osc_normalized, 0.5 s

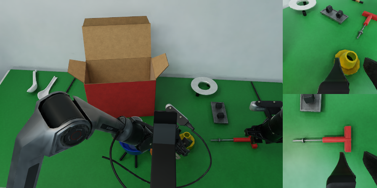R 311 -347 61, 31 2 -95, 7 -100 0, 39. L 316 -102 51, 48 -62 -62, -79 -61 0, 49. Camera -196 11 752, 71 3 -70, 5 -100 0

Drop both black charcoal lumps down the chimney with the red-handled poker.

[0.029, -0.005, -0.095, 0.000, 0.000, 0.000, 0.23, -0.071, 0.089, 0.164, 0.000, 0.000, 0.000, 0.01]
